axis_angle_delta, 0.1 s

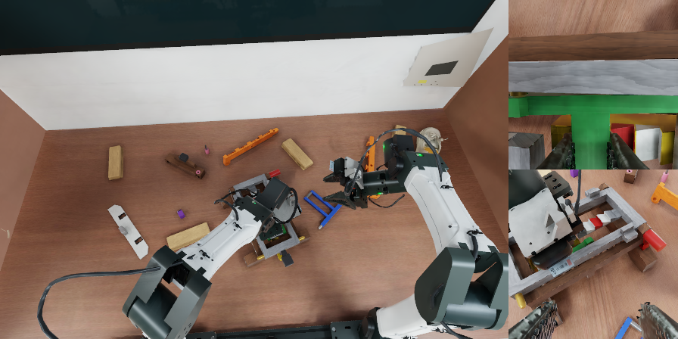R 343 -169 213, 19 79 -58, 97 -24 0, 50. L 315 -15 80, 26 -20 -94, -93 -32 -19, 20. Camera 57 43 865, 48 -3 -88, -7 -100 -1

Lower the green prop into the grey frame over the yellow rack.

right position: 0.0 0.0 0.0; gripper: 5.0
left position: -0.2 -0.4 0.0; rotation: -0.73 0.09 -0.68 0.9; gripper: 0.0
